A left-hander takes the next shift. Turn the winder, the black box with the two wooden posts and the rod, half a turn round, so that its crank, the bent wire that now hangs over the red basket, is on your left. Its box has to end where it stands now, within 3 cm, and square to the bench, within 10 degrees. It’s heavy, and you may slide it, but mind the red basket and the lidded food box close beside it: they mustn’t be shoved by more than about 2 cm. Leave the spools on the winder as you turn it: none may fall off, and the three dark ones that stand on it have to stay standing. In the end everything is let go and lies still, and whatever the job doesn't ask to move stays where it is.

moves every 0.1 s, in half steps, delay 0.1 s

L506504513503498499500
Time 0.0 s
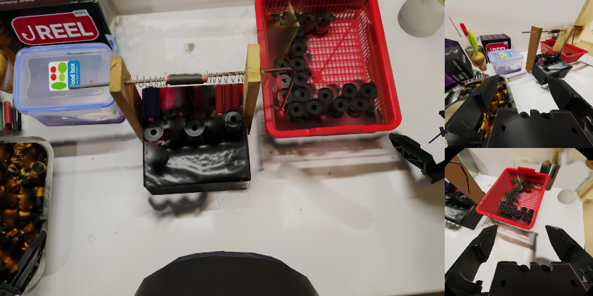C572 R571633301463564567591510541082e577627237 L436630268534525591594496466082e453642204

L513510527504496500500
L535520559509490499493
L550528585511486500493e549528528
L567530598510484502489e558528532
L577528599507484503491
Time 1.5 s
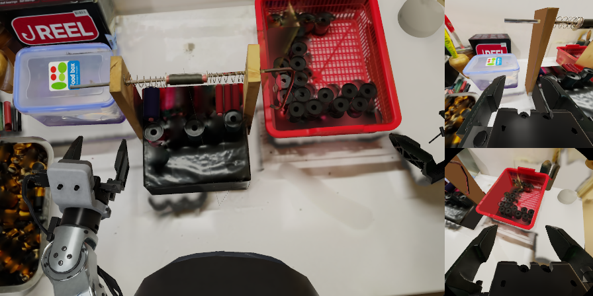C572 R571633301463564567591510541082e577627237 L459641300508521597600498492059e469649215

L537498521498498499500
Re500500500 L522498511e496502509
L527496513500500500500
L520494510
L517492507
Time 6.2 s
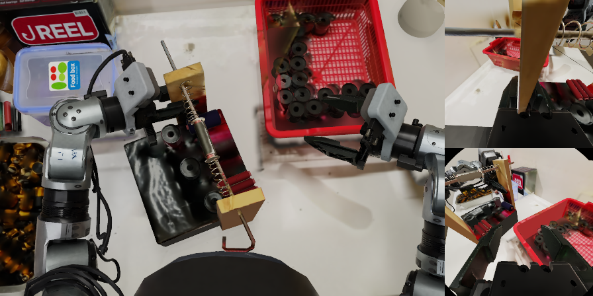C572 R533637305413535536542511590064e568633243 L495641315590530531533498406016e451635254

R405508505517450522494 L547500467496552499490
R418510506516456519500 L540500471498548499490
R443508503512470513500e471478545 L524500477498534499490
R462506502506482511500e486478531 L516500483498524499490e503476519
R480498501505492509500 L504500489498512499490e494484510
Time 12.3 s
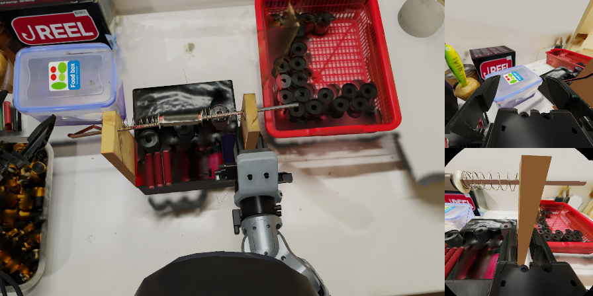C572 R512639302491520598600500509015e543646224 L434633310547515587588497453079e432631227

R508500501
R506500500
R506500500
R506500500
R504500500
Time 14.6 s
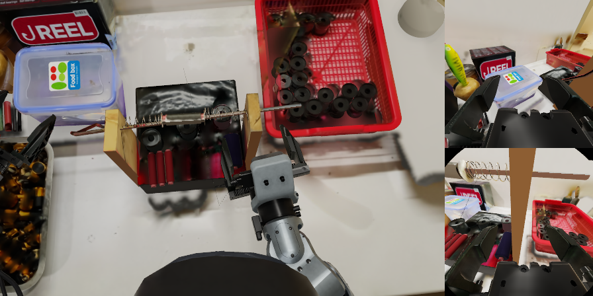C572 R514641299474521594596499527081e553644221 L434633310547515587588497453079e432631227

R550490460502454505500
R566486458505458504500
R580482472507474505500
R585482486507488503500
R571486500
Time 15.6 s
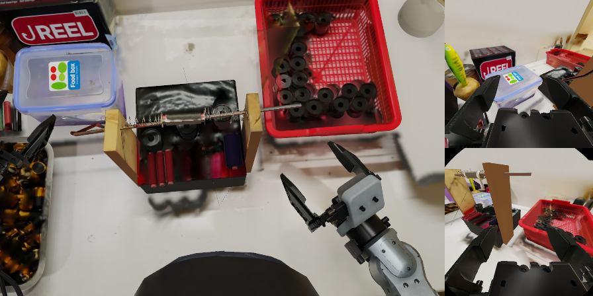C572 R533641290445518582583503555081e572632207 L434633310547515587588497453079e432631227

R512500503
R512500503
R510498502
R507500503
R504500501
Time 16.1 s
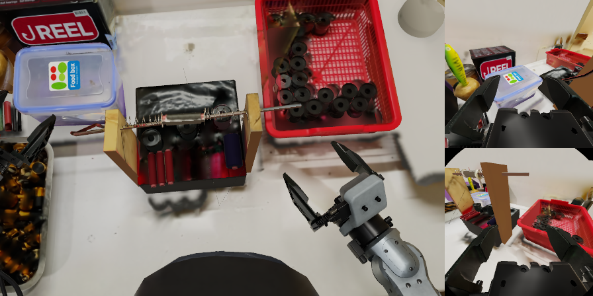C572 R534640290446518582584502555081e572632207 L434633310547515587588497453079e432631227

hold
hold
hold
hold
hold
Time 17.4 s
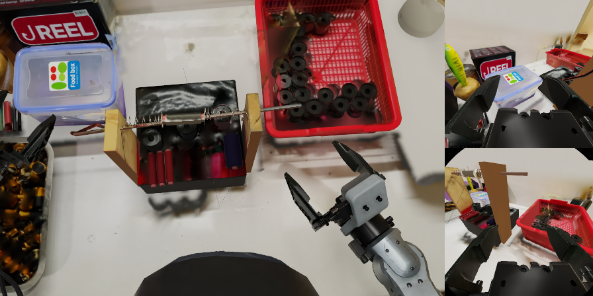C572 R535641290446519582584502554081e572631207 L434633310547515587588497453079e432631227

done
